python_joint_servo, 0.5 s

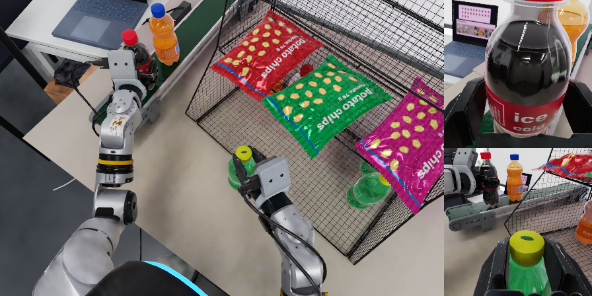R joints -38 -17 15 -22 33 49 19, 318 75 182, 47 88 -9, 88 -47 -1, 29. L joints -37 27 34 8 -11 38 6, 387 406 162, 82 55 -17, 56 -83 2, 61. Camera 103 -24 684, 36 25 -90, 57 -82 0
right.servo_j([-0.656, -0.302, 0.265, -0.387, 0.574, 0.861, 0.326])
right.gripper.move(0.029)
left.servo_j([-0.647, 0.472, 0.594, 0.146, -0.186, 0.666, 0.103])
left.gripper.move(0.061)

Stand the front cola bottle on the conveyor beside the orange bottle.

right.servo_j([-0.663, -0.298, 0.253, -0.381, 0.574, 0.862, 0.326])
right.gripper.move(0.000)
left.servo_j([-0.637, 0.483, 0.595, 0.154, -0.179, 0.665, 0.099])
left.gripper.move(0.020)
